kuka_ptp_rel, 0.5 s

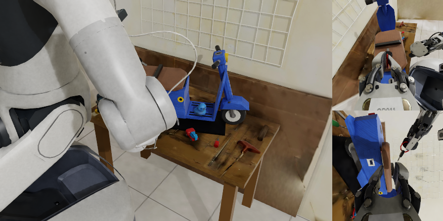R joints -86 -46 19 -86 -150 40 2, 289 -16 180, 57 82 1, 7 -6 100, 28. L joints 44 -33 13 -114 45 20 6, 342 69 260, 57 -70 -43, -81 -57 -13, 4. Camera -219 -780 684, 54 64 -55, 76 -65 0

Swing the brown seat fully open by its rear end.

R: GRIP(30.1)
L: PTP_REL {A1 -12.82, A2 4.16, A3 0.47, A4 -2.26, A5 -2.31, A6 -22.56, A7 -16.35}
L: GRIP(0.0)
